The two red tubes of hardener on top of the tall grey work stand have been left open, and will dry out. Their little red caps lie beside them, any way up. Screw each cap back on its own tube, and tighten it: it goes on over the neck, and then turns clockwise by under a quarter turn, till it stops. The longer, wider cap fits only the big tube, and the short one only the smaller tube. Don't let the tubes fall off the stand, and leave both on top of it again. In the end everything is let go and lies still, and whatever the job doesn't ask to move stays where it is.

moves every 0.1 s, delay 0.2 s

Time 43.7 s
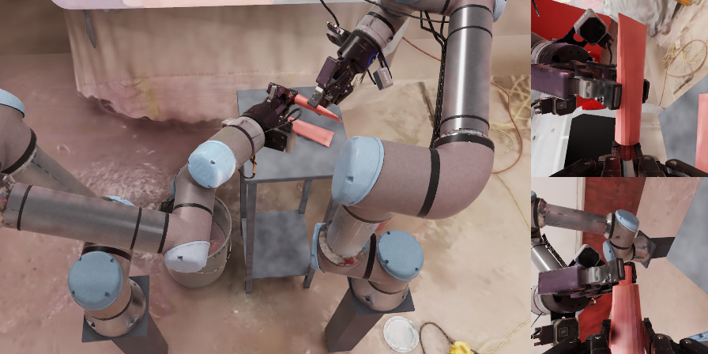C558 R536694417440548436544586524035 L526696429553531579496594466014

R502498499 L496500502
R501498499 L496500502
R501499499 L497500502
R501499499 L497500502
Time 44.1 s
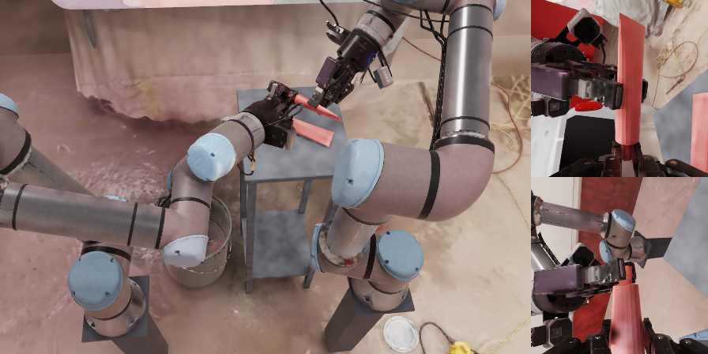C558 R537694417441549436544586525035 L526696429553534578494593464014

R501499499497501502490 L497500503503498498490
R501499499494502505490 L496500503505498496490
R501499499488503509490 L496499503511496492490
R501499499482505513490 L495500503515495489490
R501499499481505514490 L495500503516495488490
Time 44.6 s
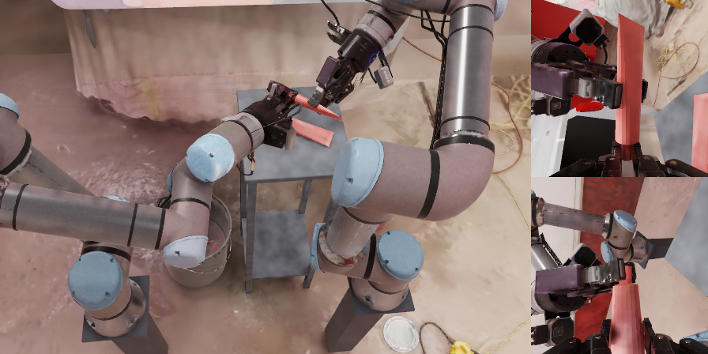C558 R537693417439546436543588522035 L526696429554531579497594466014

R501498499482505514490 L495500503515495489490
R501499499487503510490 L494500503510496492490
R501499499491502507490 L494500503507497495490
R501499499495501504490 L495501503504498497490
